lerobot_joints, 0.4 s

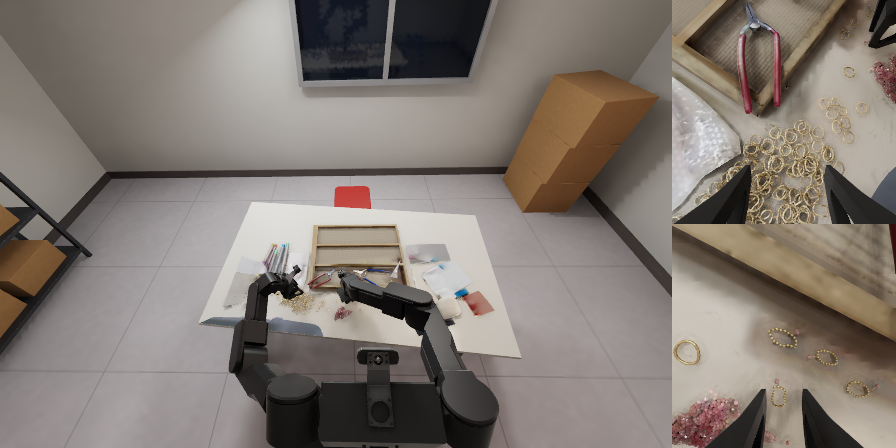R joints -64 -2 92 -56 -80 -35 69, 500 54 17, 3 1 -100, 41 -91 0, 23. L joints 37 -34 -15 61 56 -59 -73, 516 282 97, 26 -55 -79, -83 -55 11, 49. Camera -122 73 1216, 68 3 -74, 1 -100 -3
{"right_j1.pos": -63.9, "right_j2.pos": -2.0, "right_j3.pos": 92.4, "right_j4.pos": -55.9, "right_j5.pos": -79.7, "right_j6.pos": -35.0, "right_j7.pos": 69.4, "right_grip.pos": 23, "left_j1.pos": 36.5, "left_j2.pos": -33.9, "left_j3.pos": -15.1, "left_j4.pos": 61.2, "left_j5.pos": 56.1, "left_j6.pos": -58.5, "left_j7.pos": -72.5, "left_grip.pos": 49}

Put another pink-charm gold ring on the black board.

{"right_j1.pos": -63.0, "right_j2.pos": -1.8, "right_j3.pos": 92.9, "right_j4.pos": -56.0, "right_j5.pos": -79.6, "right_j6.pos": -35.2, "right_j7.pos": 68.9, "right_grip.pos": 19, "left_j1.pos": 36.5, "left_j2.pos": -33.9, "left_j3.pos": -15.1, "left_j4.pos": 61.2, "left_j5.pos": 56.1, "left_j6.pos": -58.5, "left_j7.pos": -72.5, "left_grip.pos": 50}
